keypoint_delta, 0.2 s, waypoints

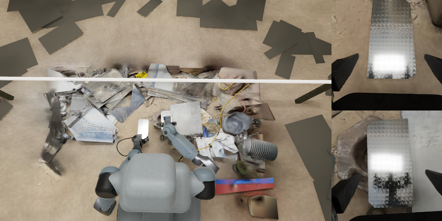R 6 1457 381, -3 90 44, 100 1 6, 101. L -223 1527 280, 2 76 65, 100 -1 -2, 101. Camera 1572, 0 95 32, 100 1 0

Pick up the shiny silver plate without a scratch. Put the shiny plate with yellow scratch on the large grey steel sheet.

R498518509501500502501499502 L500514509501501500501499503
